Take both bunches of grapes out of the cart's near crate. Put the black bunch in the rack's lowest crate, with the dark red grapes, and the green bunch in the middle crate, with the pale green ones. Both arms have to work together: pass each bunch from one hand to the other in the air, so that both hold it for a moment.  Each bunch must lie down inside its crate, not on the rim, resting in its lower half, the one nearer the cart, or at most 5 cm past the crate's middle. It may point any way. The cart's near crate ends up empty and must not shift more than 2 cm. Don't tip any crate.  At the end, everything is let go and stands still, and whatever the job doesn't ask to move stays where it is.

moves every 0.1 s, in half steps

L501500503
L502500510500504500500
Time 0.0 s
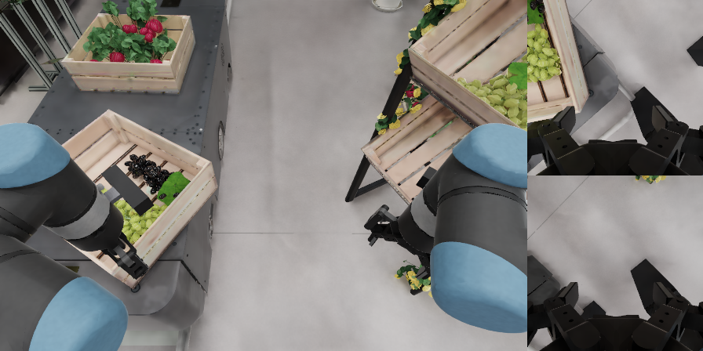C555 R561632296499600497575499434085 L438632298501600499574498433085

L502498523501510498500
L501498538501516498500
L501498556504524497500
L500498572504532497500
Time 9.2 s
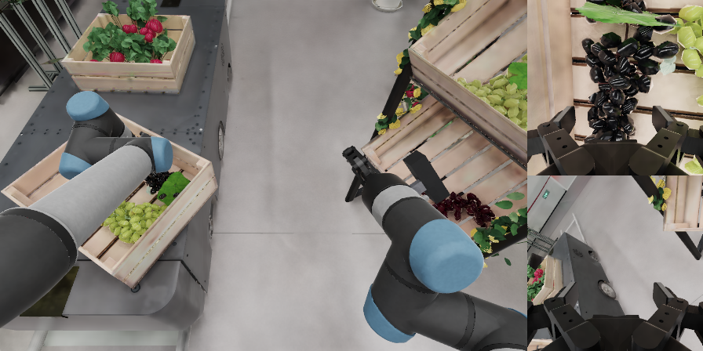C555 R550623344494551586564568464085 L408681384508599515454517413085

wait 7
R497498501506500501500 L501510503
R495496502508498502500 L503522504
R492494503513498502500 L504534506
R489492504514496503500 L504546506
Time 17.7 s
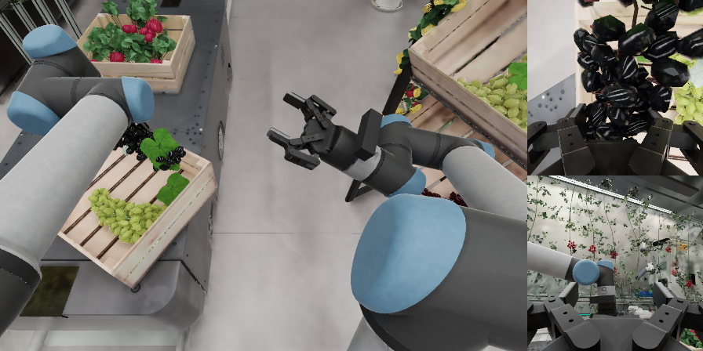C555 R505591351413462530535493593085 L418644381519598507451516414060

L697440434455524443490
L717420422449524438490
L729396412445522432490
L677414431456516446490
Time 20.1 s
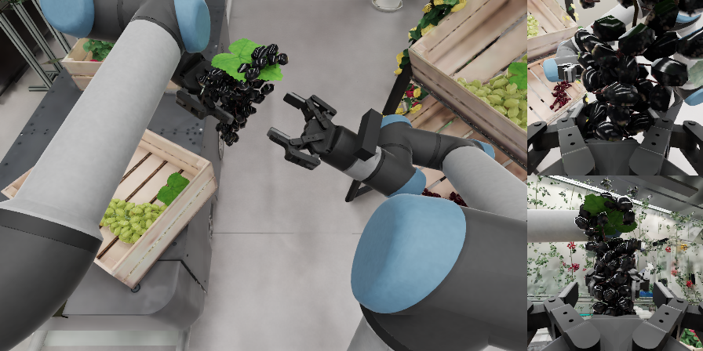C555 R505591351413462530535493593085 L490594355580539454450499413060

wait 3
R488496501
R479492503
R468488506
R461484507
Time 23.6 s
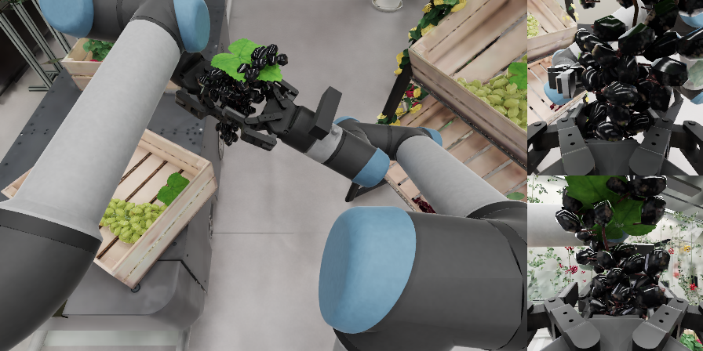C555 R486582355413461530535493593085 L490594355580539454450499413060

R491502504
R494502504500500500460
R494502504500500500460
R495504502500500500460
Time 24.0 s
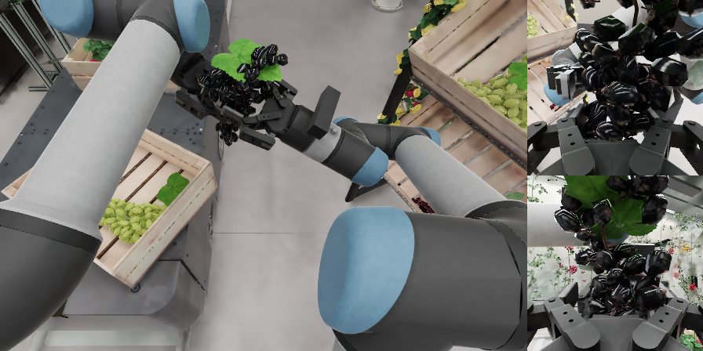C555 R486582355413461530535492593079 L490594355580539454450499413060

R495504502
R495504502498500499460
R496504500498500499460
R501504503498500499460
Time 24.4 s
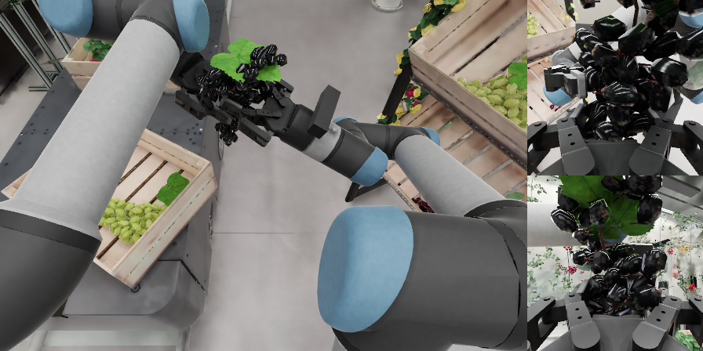C555 R486582356413461530536493593056 L490594355580539454450499413060

R501504503498500499460
R501504503500500500460
hold
hold
R501504503
R501504503
R500504500
R500504500
R500504500
R500504500
R500504500
R500504500
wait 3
L500500500500500500525
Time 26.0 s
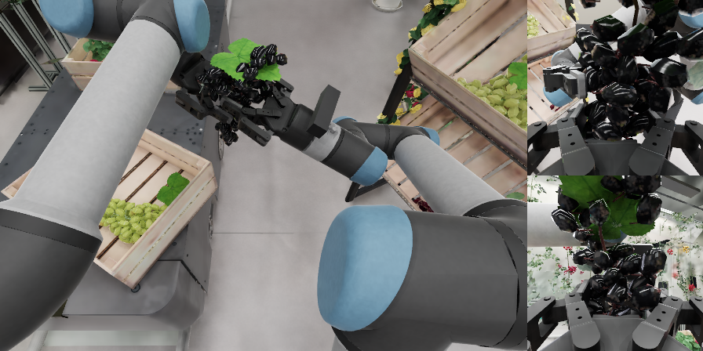C555 R486582356413461530536492593056 L490594355580539454450499413060

L497498501500500500525
L495498502500500500525
L494496504500500500525
L490494506502500501519
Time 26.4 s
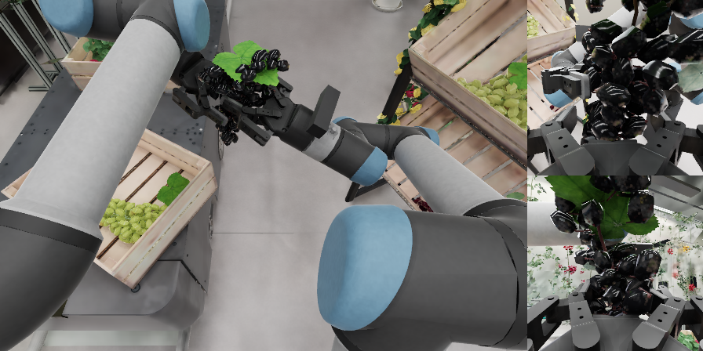C555 R486582356413461530536492593051 L490594355580539454450499414083

R500502500498500499460 L487496507
R509498496498500499460 L478494511
R516496490500500500460 L472492515
R524494488 L469490516
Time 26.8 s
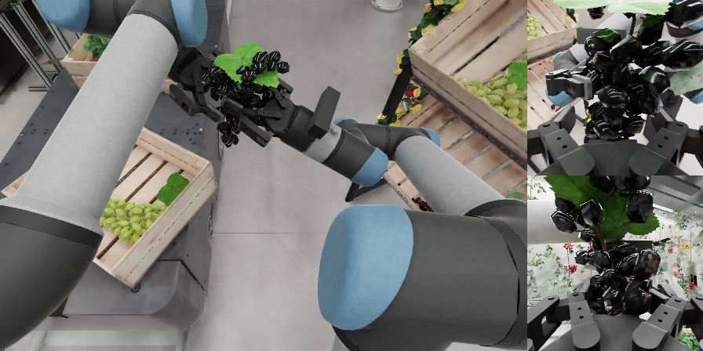C555 R486583356413462530535493593050 L489593356580539454450500414085

R528492485 L469490518
R529490483 L469492516
R526488484 L471492517
R526488484 L472494515
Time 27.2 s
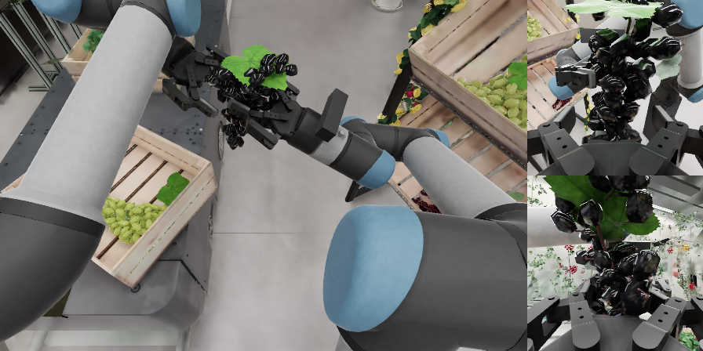C555 R489583354413462530535493593050 L486591358580539454450500414085

R523488485 L475494514
R521488486 L476496512
R520490488 L477496511
R517490488 L479498510
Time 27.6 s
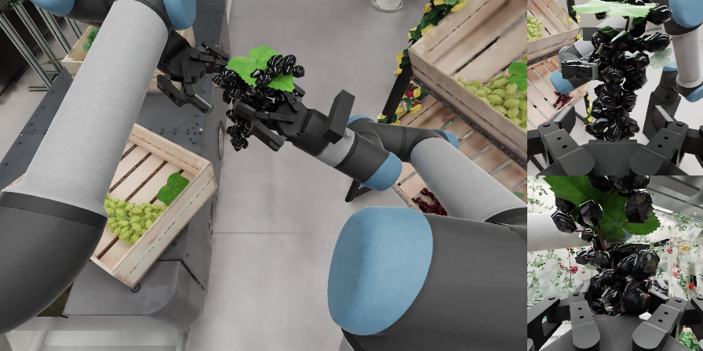C555 R491582353413462530535493593050 L483590359580539454450500414085

R516490490 L479498510
R513490491 L482498509
R513490491 L482498509
R513490491 L485500508
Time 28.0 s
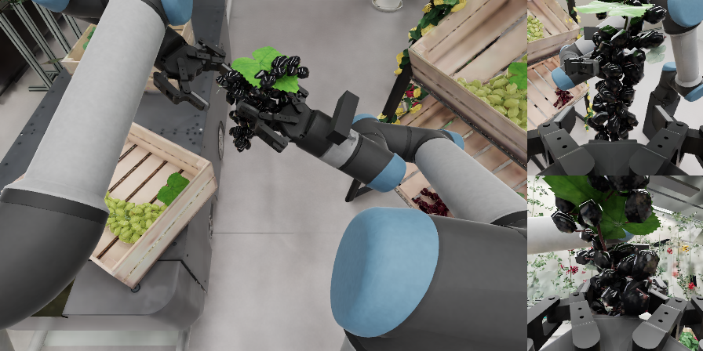C555 R493582352413462530535493593050 L482589360580539454450500414085

R511490492 L485500508
R511490492 L486500506
R511490492 L486500506
R510490494 L486500506
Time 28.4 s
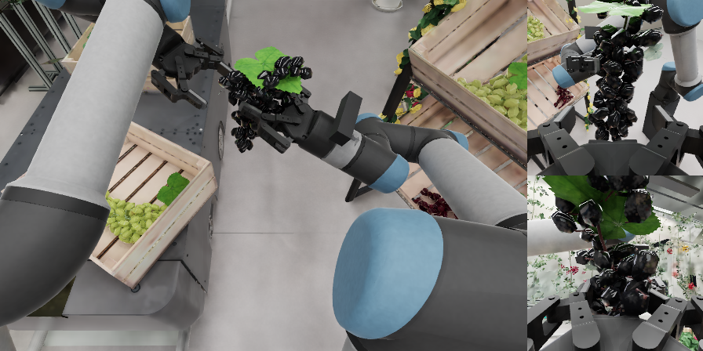C555 R494582352413462530535493593049 L481589360580539454450500414085

R510492494 L486500506
R510492494 L486500506
R510492494 L486500506
R509490491 L487500507
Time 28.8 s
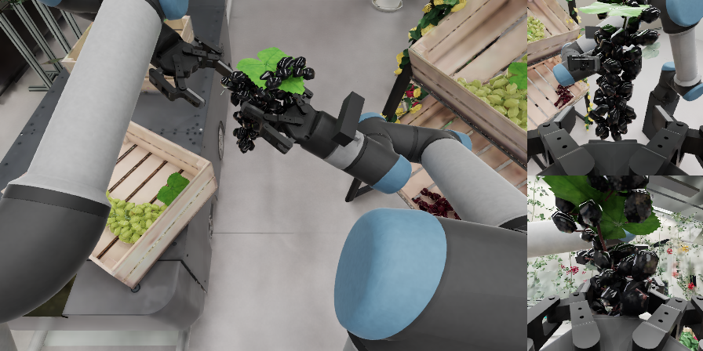C555 R495582351413462530535493593049 L480588361580539454450500414085

R509490491 L487502507
R509490491 L487502507
R508492493 L488502505
R507492495 L489502504
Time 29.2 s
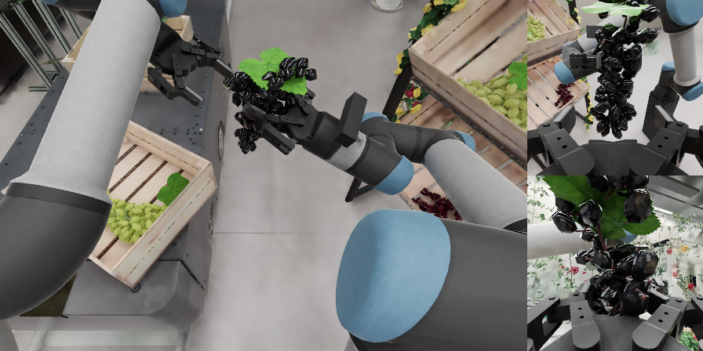C555 R496581350413462530535493593049 L479588361580539454450500414085

R505492496 L490502502
R504492497 L492504503
R504492497 L493504501
R504492497 L495502502
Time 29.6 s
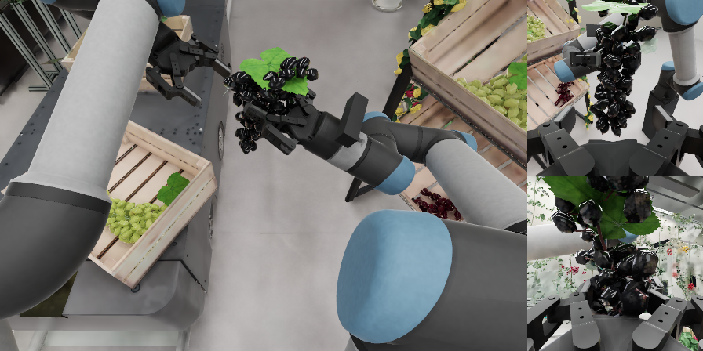C555 R496581350413462530535493593049 L479588361580539454450500413085

R501494498
R501496498
hold
hold
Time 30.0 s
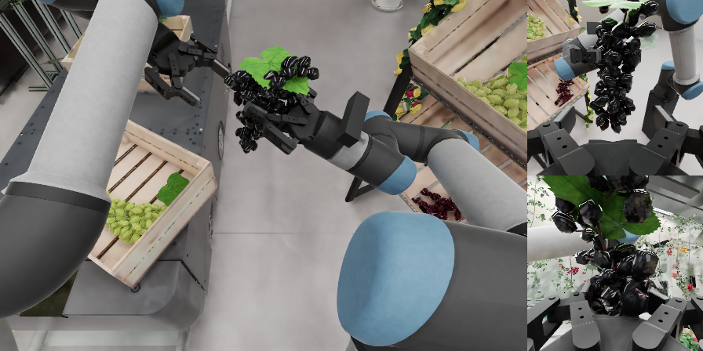C555 R496580350413461530536493593049 L478588362580539454450500413085

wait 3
L498504499
L487518500505502503500
L466540501510504507500
L440566503518506514500
L411592502523510521500
L384618504530512529500
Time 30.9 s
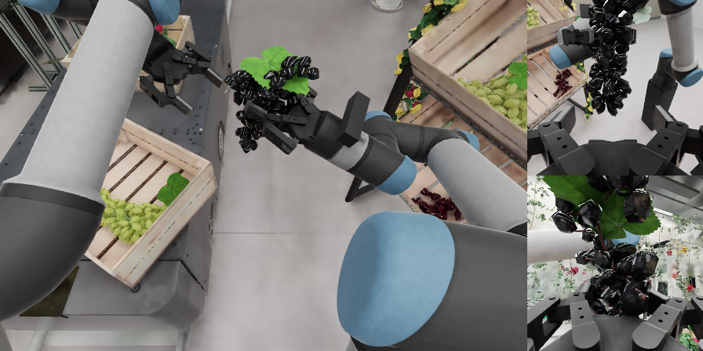C555 R496580350413461530536492593049 L472596362576546454448502415085

L359642504536512536500
L333660507541512543500
L312674508544510549500
L292682507546510555500
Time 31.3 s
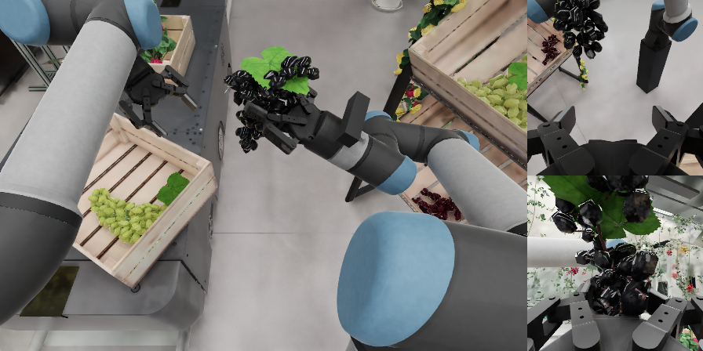C555 R496580350413461530536492593049 L454614363565565460442507419085

L335640503536506543500
L324640502535504547500
L314640500535502549500
L292646495539500556500
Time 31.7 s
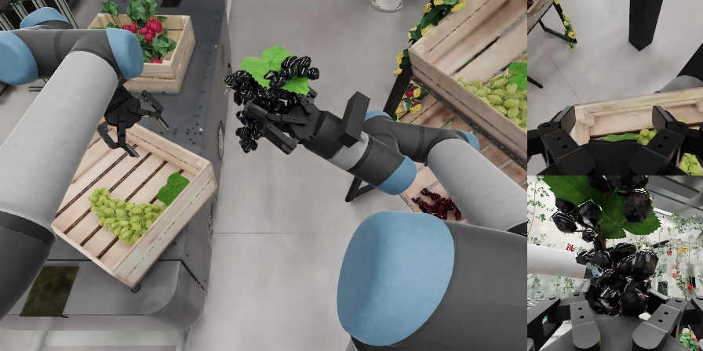C555 R496580350413461530536492593049 L432633364549582470439507421085

L276646490541498561500
L324610489531496549500
L324600485531494549500
L328588477528492550500
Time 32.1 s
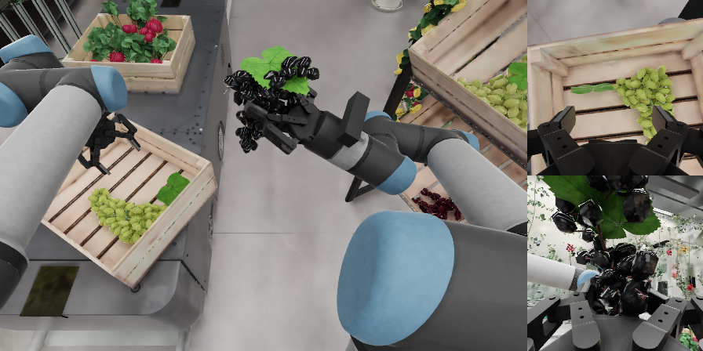C555 R496580350413461530536493593049 L411647364532593482438506422085

L323582473528492550500
L328574467527490549500
L345560466524490546500
L371546466519490537500
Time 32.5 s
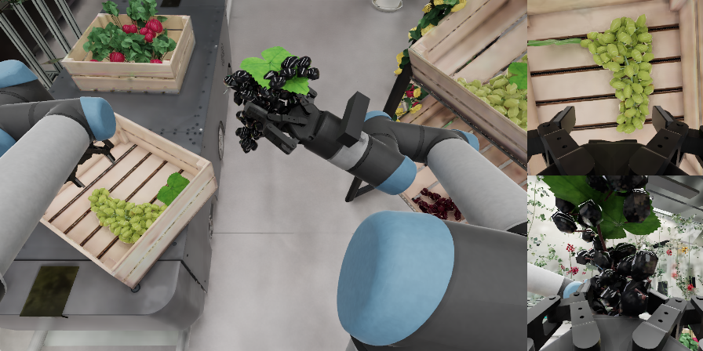C555 R496580350413461530536493593049 L388657360510599495440502420085

L404530472515492528500
L438518480509494518500
L464510486506496510500
L482504491504498506500
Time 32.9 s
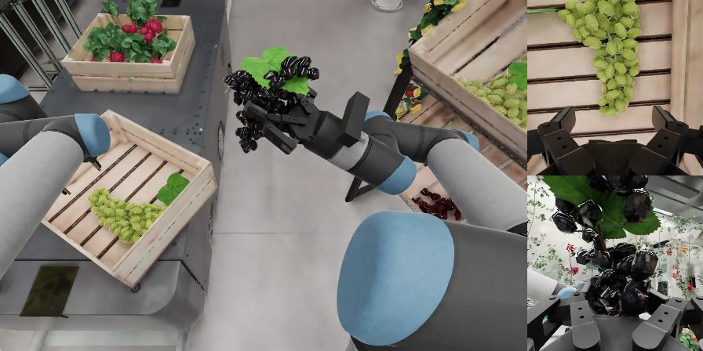C555 R496580350413461530536493593049 L379660358501600499442500418085

L490502493
L496500495
L497498496
L497498496
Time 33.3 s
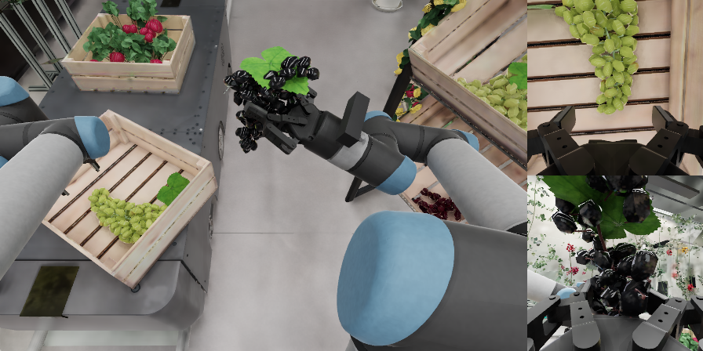C555 R496580350413461530536493593049 L379660358500600500442500418085

hold
R503498504497500501490
R512492511494502508490
R526486524486504520490
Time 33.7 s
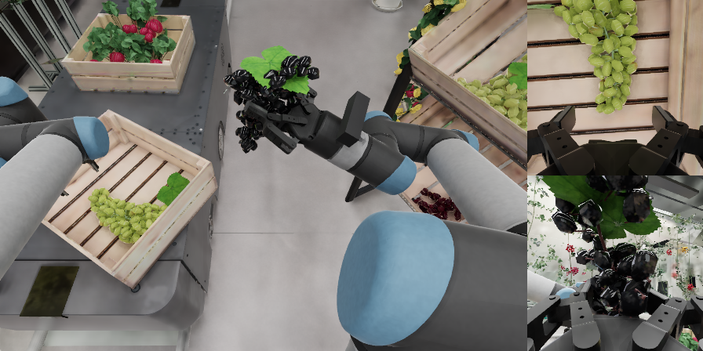C555 R496580350413461531536494593049 L378660357500600500443500418085

R546478541476508530490
R570474560466512545490
R597474583458518557490
R626482605449524569490
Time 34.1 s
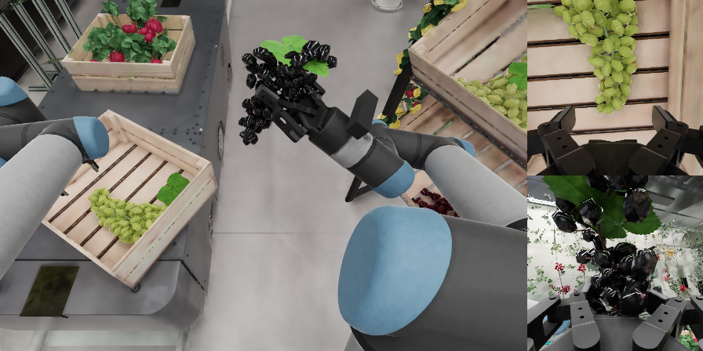C555 R503577356422452539539511591049 L378660357500600500443500418085

R657496627442532578490
R689520645436540586490
R718550658431548593490
R677550624446540571490
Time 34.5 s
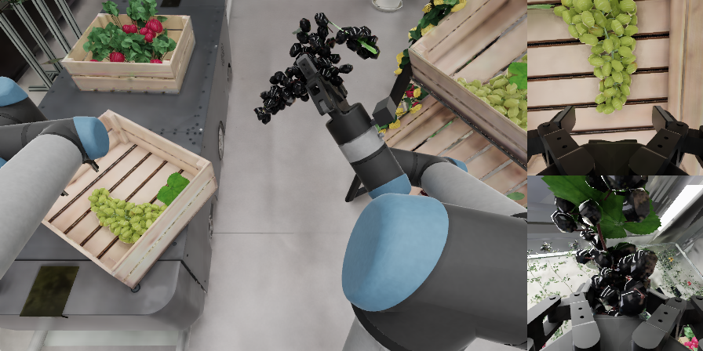C555 R523577372448442563541547578048 L378660357500600500443500418085

R697582625443546572490
R716616619440554573490
R676602591452544559490
R702638589446554562490
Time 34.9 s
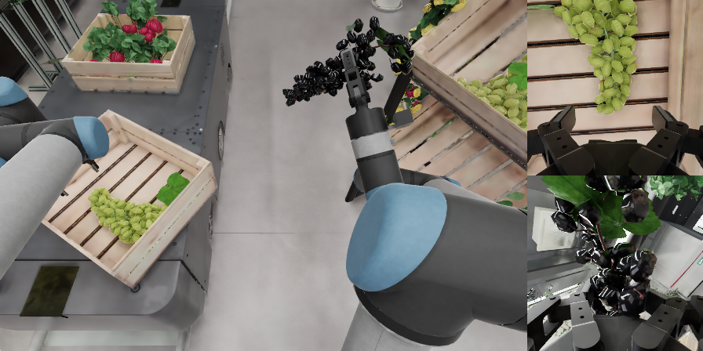C555 R546588387478448583536574556048 L378660357500600500443500418085

R720674576442562565490
R680646556452552550490
R699680541448562554490
R709708517444568552490
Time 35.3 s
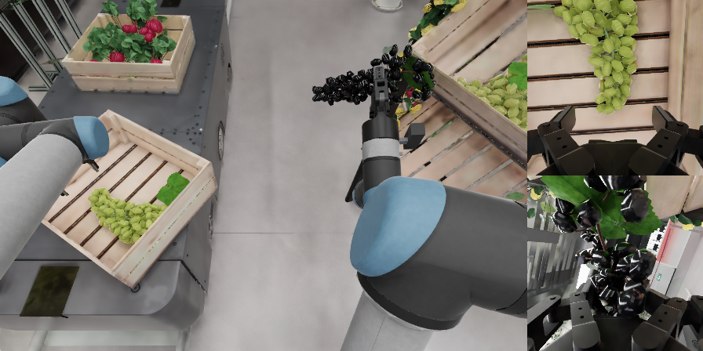C555 R569606395509466594527591531048 L378660357500600500443500418085

R667672506454556542490
R679696483450564542490
R678710458447568538490
R642668460458554530490
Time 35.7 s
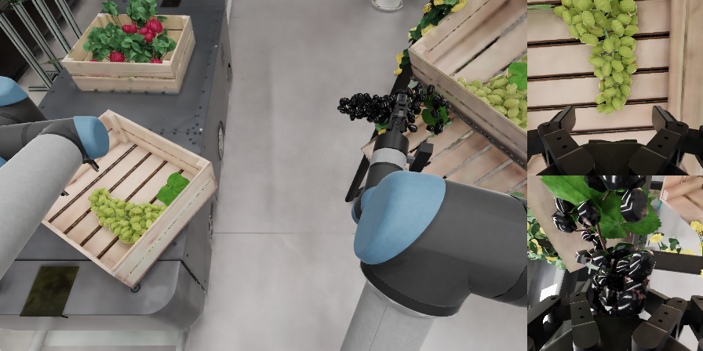C555 R590629394538490592514599505048 L378660357500600500443500418085

R644682438454560528490
R636682421453560526490
R634684404451564522490
R624676393452562518490
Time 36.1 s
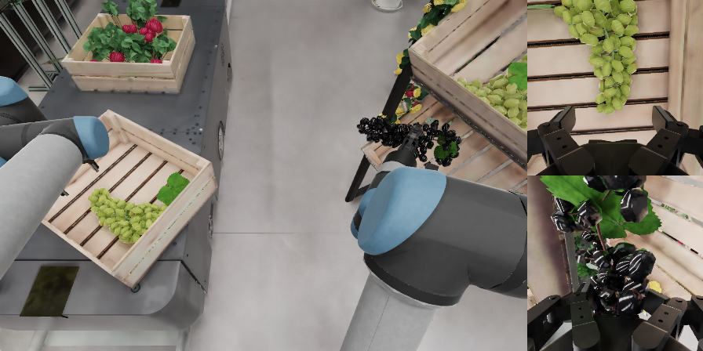C555 R606651386559512580501599484048 L378660357500600500443500418085

R606654392457556514490
R585624404463546510490
R560590425472534506490
R539556450482522504490
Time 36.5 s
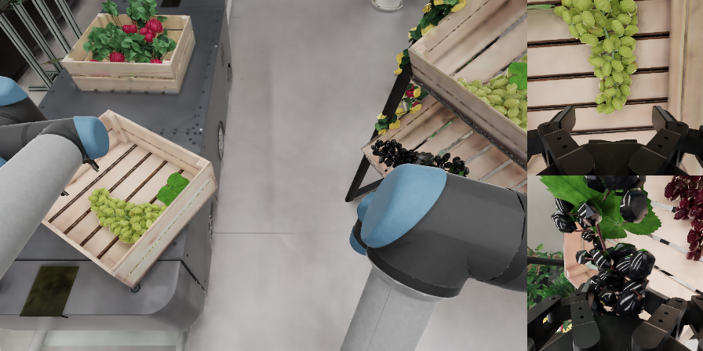C555 R616666375573527563492595469048 L378660357500600500443500418085

R523534469489514504490
R514518482495508502490
R510510489
R508506493
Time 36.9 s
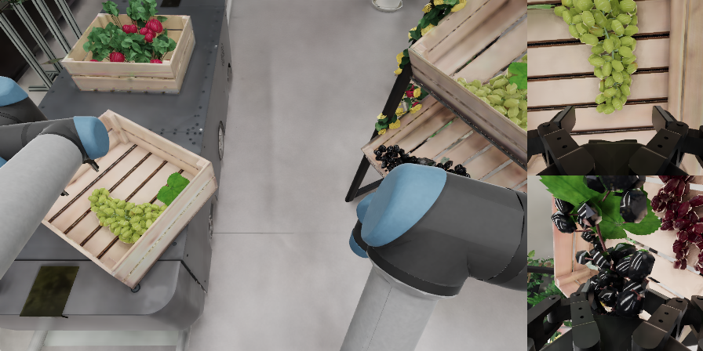C555 R618669373575529560490594467048 L378660357500600500443500418085

R507504495
R505504496
R504502497
hold
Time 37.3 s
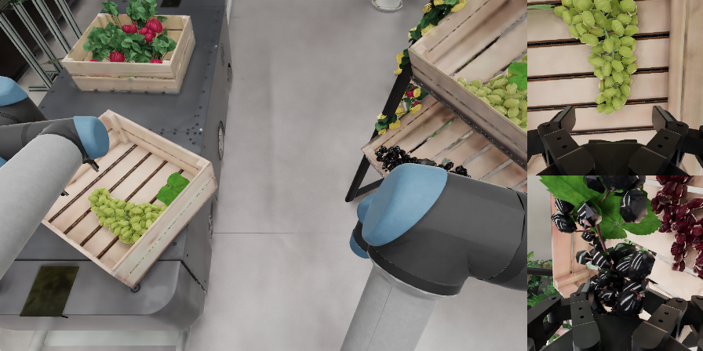C555 R619670372575530559490594466048 L378660357500600500443500418085

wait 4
R506502510496500500490 L500506500
R515506519493502501490 L500510500
R522508527488504501490 L500516500
R528508532487506500490 L501522498
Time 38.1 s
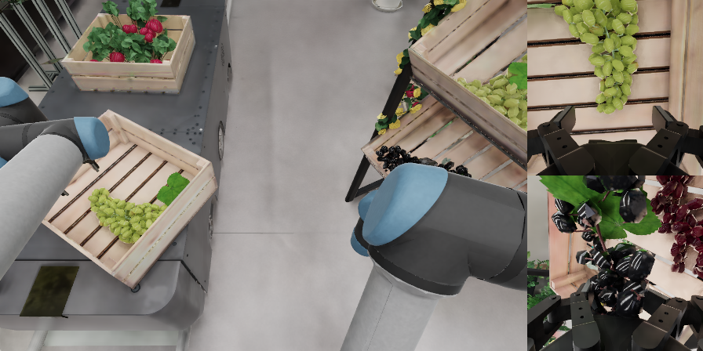C555 R620670374576531558489593464048 L378661358500600501443500418085

R532510534484506501490 L499524497
R534510535484506501490 L499526497
R528508532487506500490 L499524497
R528510532487504500490 L499524497
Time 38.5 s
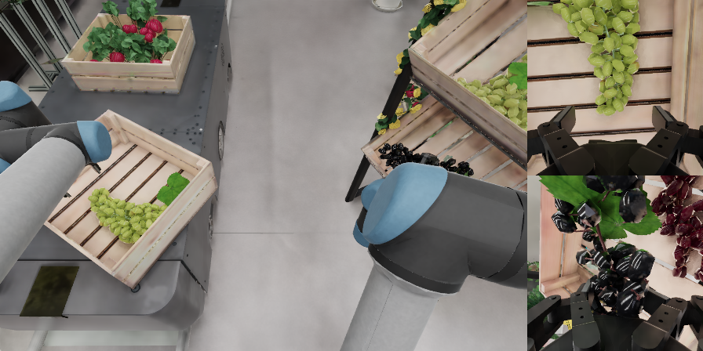C555 R624672377577535553488590458048 L378663358500600501442500418085

R528512532485504499490 L500526496
R530514533484502501490 L500526496
R529516535484502501490 L500528496
R531518536484502501490 L500528496498502499500
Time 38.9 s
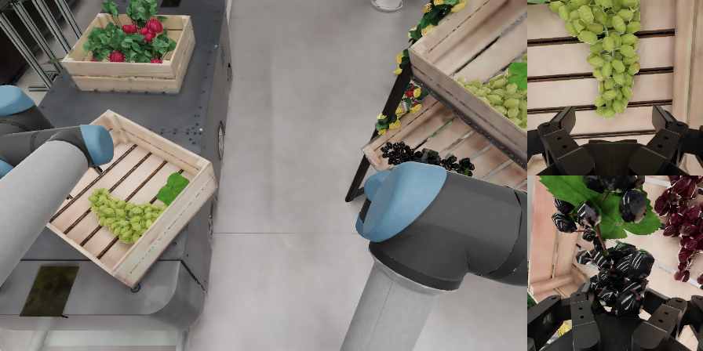C555 R627674381577539550487587453048 L378665358500600501442500418085

R531518536482502500490 L497530496
R526514529487500500490 L497524496
R524516528487500500490 L497524496
R524518528487498500490 L498524495
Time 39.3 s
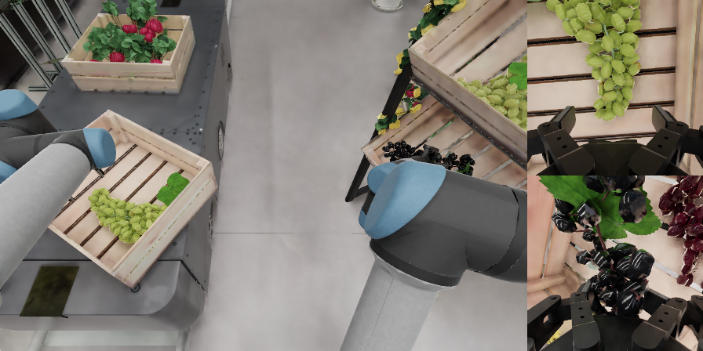C555 R630676385577542547487584447048 L378668358500600500442500419085

R523520530484496501490 L498526495
R525524531484496501490 L498528495
R526524533484496501490 L498530495
R524524532484496501490 L498528495
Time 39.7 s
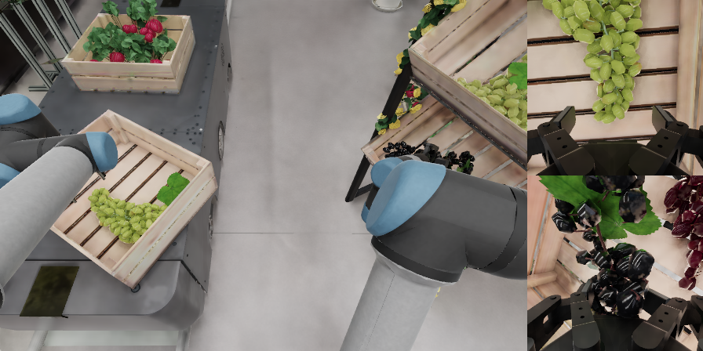C555 R633679388577546545487580441048 L378670358500600500442500419085

R524526532484494501490 L497530496
R522528531484492501490 L497530496
R522530531484492501490 L497530496
R522532531483490503490 L498530495
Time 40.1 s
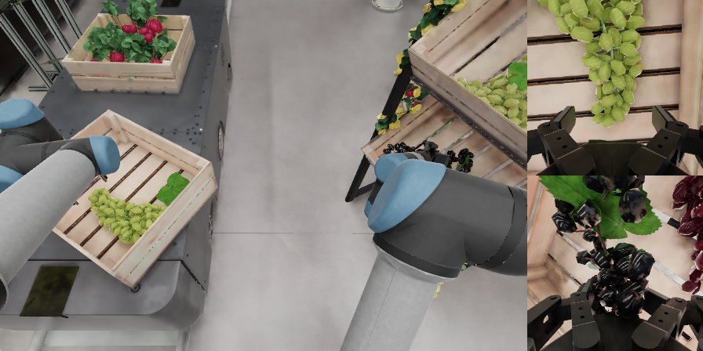C555 R636683392575549544488576436047 L378673358500600500442500419085

R522532531483490503490 L498530495
R521530529484490501490 L498528495
R521530529484490501490 L498528495
R521532529484490501490 L498528495
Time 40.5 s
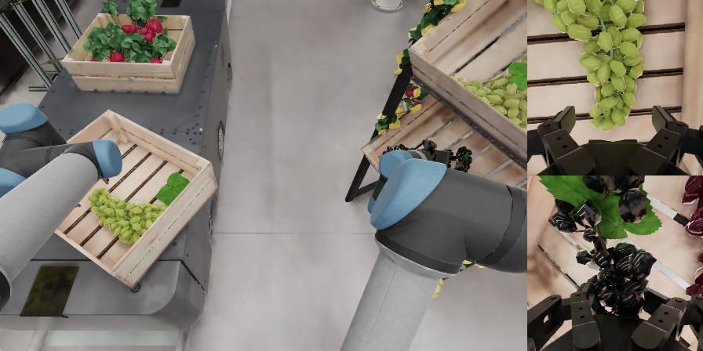C555 R638687395573553543490571430047 L378676358500600500442500419085

R521532529484490501490 L498530495
R521532529484490501490 L498530495498502499500
R519530528486490502490 L498528495
R518528527486492502490 L498526495
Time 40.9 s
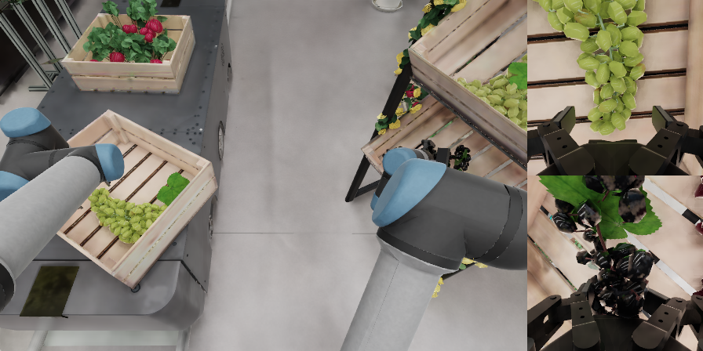C555 R641691398571556543493566425047 L378679358500600500441500419085

R515524523488492501490 L498522495
R513520518493496501490 L497518496
R513520514495496502490 L497514496
R511514510497498501538 L497510496
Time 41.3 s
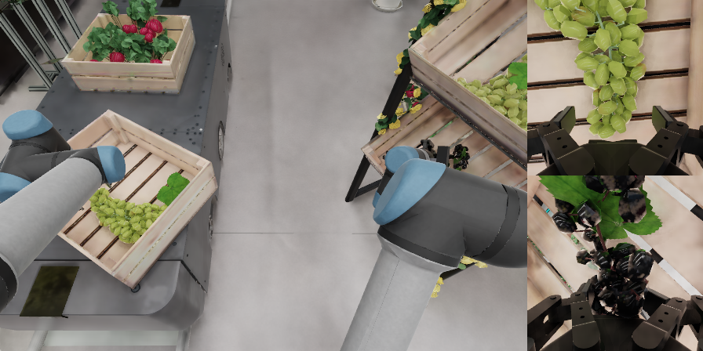C555 R642694400570558542494563422047 L378681358500600500441500419085

R508508506498498499538 L498508495
R504504505500500500538 L500506496
R503500504500500500538 L500506496
R503498504500500500533 L500504496
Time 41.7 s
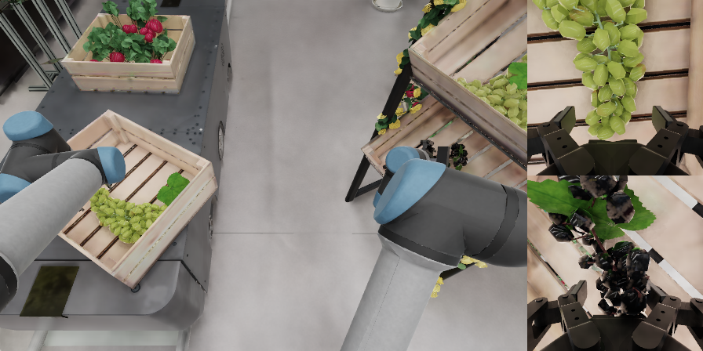C555 R643695400569559542494562422073 L378681357500600500441500419085

R503498504500500500519
R501498503500500500506
hold
hold
